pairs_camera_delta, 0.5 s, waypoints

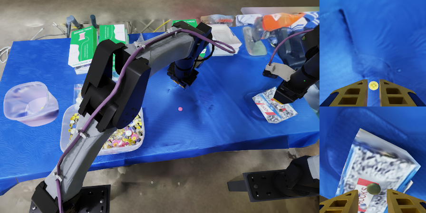R 416 -36 579, -4 46 89, 69 -63 36, 26. L 83 -91 645, 5 33 94, 78 57 -25, 8. Camera 552, 4 -45 -89

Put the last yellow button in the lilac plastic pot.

R: position x=-40 y=-9 z=-24 rotation rx=+0.2 ry=+0.0 rz=-0.1 grip=-1 | L: position x=-37 y=-23 z=-68 rotation rx=+0.9 ry=+0.2 rz=-1.4 grip=-6
